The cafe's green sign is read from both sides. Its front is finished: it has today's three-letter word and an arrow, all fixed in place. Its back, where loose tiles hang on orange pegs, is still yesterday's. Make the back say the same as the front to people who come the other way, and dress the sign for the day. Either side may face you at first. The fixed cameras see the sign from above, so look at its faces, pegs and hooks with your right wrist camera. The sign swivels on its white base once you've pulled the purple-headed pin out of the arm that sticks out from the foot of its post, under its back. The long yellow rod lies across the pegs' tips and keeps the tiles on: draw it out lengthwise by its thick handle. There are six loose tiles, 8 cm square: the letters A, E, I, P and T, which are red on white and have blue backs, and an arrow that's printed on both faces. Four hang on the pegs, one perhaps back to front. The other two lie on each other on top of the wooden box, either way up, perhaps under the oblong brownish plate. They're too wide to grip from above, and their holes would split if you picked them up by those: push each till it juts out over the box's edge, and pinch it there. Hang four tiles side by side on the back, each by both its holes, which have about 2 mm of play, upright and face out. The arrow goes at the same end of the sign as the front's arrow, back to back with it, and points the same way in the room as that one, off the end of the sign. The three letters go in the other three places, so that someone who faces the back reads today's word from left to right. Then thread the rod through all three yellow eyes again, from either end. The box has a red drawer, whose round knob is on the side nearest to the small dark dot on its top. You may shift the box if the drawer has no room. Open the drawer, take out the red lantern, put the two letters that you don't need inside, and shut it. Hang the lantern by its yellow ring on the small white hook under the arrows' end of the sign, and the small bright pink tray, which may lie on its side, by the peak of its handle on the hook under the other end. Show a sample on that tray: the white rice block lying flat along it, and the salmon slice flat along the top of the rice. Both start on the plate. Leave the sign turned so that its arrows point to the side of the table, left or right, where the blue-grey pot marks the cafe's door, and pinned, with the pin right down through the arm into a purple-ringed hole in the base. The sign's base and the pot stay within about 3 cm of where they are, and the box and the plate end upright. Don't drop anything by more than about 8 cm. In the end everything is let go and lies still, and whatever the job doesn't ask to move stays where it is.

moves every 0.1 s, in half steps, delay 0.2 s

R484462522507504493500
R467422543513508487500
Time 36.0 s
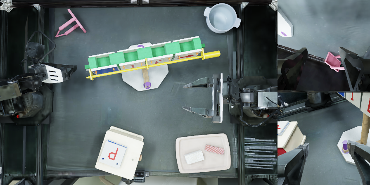C587 R533663253403523505510520597062 L429694284541578546409538517062

R463394565514512483500
R467392571510512481500
R475410584497518474500
R480428594481524470500
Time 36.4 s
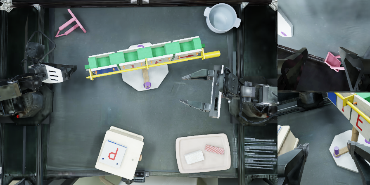C587 R530655259405531511516514598062 L429694284541578546409538517062

R489446603467530470500
R495460608457532473500
R505468611450534477500
R510472614446534478500
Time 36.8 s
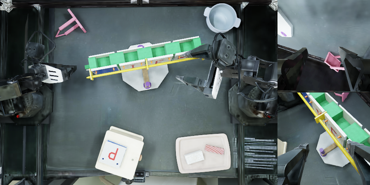C587 R527644277417552520535520592062 L429694284541578546409538517062

R518472618446532482500
R521474623445530484500
R527472623443528490500
R530472622442526498500
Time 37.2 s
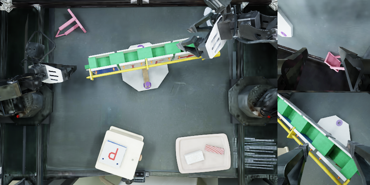C587 R530643298431571515558541571062 L429694284541578546409538517062

R518472576464516502500
R507474533485506505500
R494474499
R492476495504496504500
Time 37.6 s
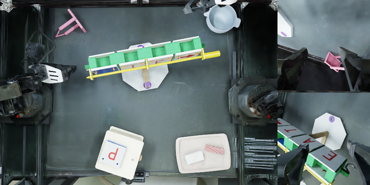C587 R535642316436577503569556546062 L429694284541578546409538517062

R494478497506498505500
R494478497506498505500
R494478497506498505500
R494478495506498505500
R494478495506498505500
R494478495506498505500
R495478493504496504500
R495478493504496504500
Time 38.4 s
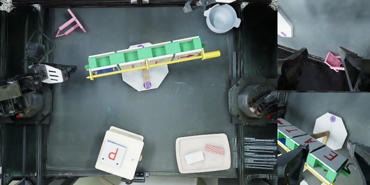C587 R535641317436577502569557545062 L429694284541578546409538517062

R494480495504498504500
R496482498506498503500
R496482498506498503500
R496482496506498503500
R494480495506498505500
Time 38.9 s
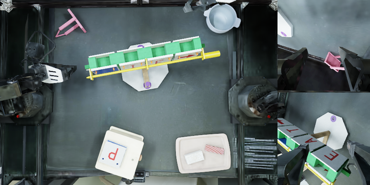C587 R535641317436576502569557545062 L429694284541578546409538517062

R494480495504498504500
R496480496
R496482496
R496482496504498504500
R496482496504498504500
R496482496504498502500
R496482496
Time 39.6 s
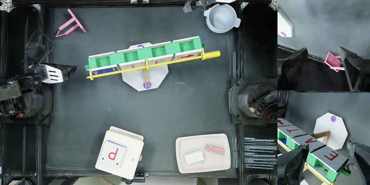C587 R535641317435576502569557545062 L429694284541578546409538517062

R496482496506498503500
R496482496504498504500
R496482496504498504500
R496482496
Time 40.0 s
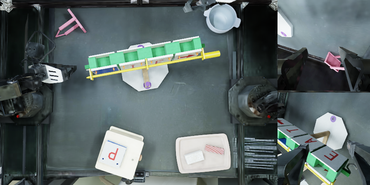C587 R535641317436576502569557545062 L429694284541578546409538517062

R498484496
R498484496
R511486475517478494493
R525490456532460483493
R534490439538446478492
R537492433536444478495
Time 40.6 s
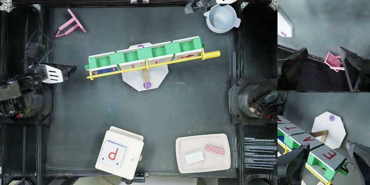C587 R536641315438578501567553552057 L429694284541578546409538517062

R541500434533442475492
R545502436531442475494
R545502434529440477492
R547502434527438477494
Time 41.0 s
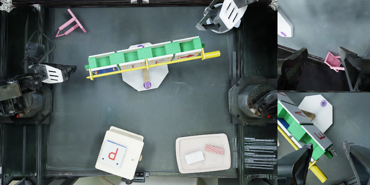C587 R542641305450586500549529582047 L429694284541578546409538517062

R547502434523438476500
R549502435521436476500
R549506437518436478500
R549506439516438480500
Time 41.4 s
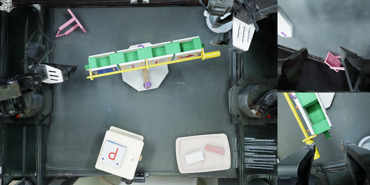C587 R550642295463593498517509598040 L429694284541578546409538517062

R527528457509458487500
R505548474503480492500
R497540488500492496500
R497518492
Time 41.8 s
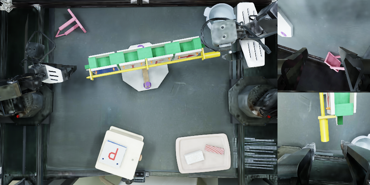C587 R557645286474597496486500599040 L429694284541578546409538517062

R501506494
R500502496
R500502496
R501500494
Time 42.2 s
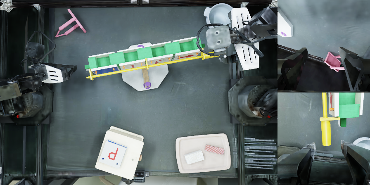C587 R556648286476597496484500599040 L429694284541578546409538517062

R501500494
R501500494
R500502496
R501500494
R500502496
R500502496
R500502496
R500500496
hold
R498500496
R498500496
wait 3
R496514498
R494524499
R492526499
R492524501502498500500
R492522501
